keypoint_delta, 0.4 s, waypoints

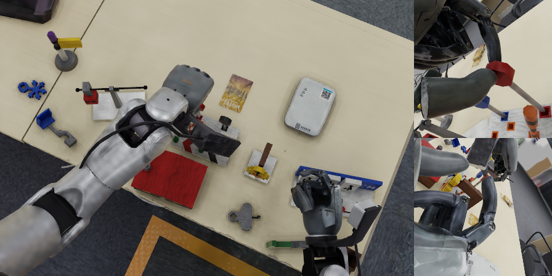R 173 1017 208, -85 -44 28, 38 -16 91, 18, tips -42 151 33, -11 168 84, -19 121 31, -40 123 35, -59 115 34. L -16 1097 391, -15 98 10, -52 1 -86, 8, tips 45 -121 79, 40 -140 115, 16 -111 61, -1 -116 67, -23 -112 66. Camera 1228, 0 96 28, 100 0 0

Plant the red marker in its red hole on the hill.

R500500500498501496502499504t500500500i500500500 L501515500503500506495501491t500500500i500500500
